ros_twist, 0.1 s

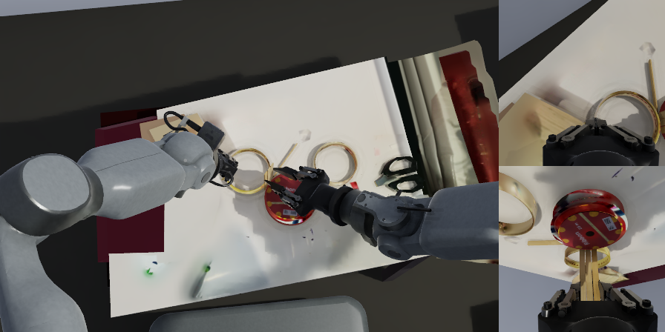R 478 -49 89, 53 62 -57, -76 65 -1, 29. L 547 31 18, 32 -27 -91, -64 -77 0, 2. Camera 118 33 1376, 29 -3 -96, -10 -99 0

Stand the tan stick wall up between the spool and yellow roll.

right_twist: {linear: {x: 0.001, y: -0.005, z: 0.000}, angular: {x: 0.02, y: 0.01, z: -0.03}}
right_gripper: {position: 0.000}
left_twist: {linear: {x: 0.000, y: -0.007, z: 0.001}, angular: {x: 0.00, y: 0.00, z: 0.00}}
left_gripper: {position: 0.000}
